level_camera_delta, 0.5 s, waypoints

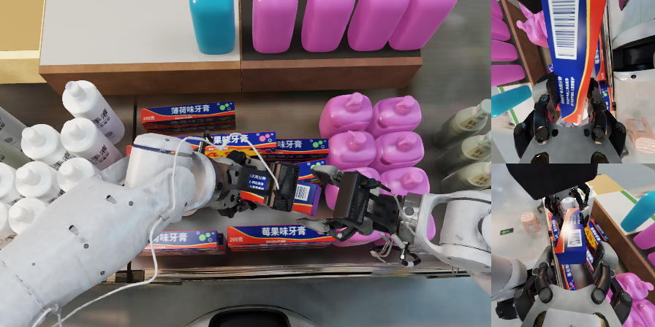R 99 739 144, -90 34 27, 28 -1 96, 79. L 12 773 169, 50 85 14, -17 26 -95, 48. Camera 1127, 0 97 26, 100 0 0

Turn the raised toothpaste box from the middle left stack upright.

R486506504500500500501 L501498500501500500483
